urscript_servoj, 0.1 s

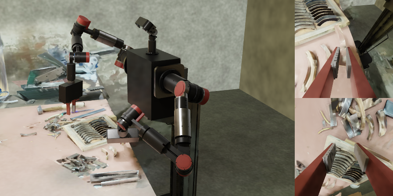R joints 26 88 -20 -87 -66 -76 -50, 443 -160 123, 7 -4 -100, -80 -60 -3, 34. L joints -114 -52 132 -131 -86 79 45, 289 172 62, -28 -71 -65, -93 36 1, 10. Torso joints 647. Base. Head -9 49. Camera 832 1531 814, -42 -84 -34, -90 44 0
servoj([0.4579, 1.5318, -0.3488, -1.5142, -1.1549, -1.3216, -0.8704]) # right
rq_move(132) # right
servoj([-1.9872, -0.9045, 2.3008, -2.2782, -1.4965, 1.3874, 0.7814]) # left
rq_move(218) # left
set_torso([0.647])
set_base([0.000, 0.000, 0.0000])
set_head([-0.1486, 0.8494])

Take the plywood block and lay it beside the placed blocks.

servoj([0.4981, 1.3909, -0.4717, -1.7083, -1.1590, -1.1947, -1.0718]) # right
rq_move(131) # right
rq_move(255) # left
set_head([-0.1483, 0.8469])
